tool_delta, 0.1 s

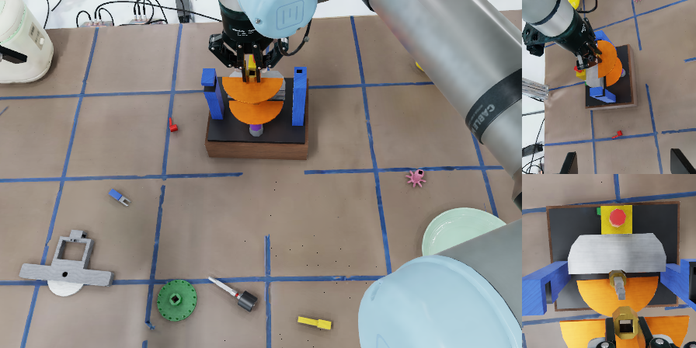R -46 564 466, 0 100 0, 100 0 -5, 22. L -286 311 341, 41 86 30, -6 35 -93, 81. Camera 802, -5 91 42, 100 5 0

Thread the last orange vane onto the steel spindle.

R501500502500500500488 L500500500500500500501
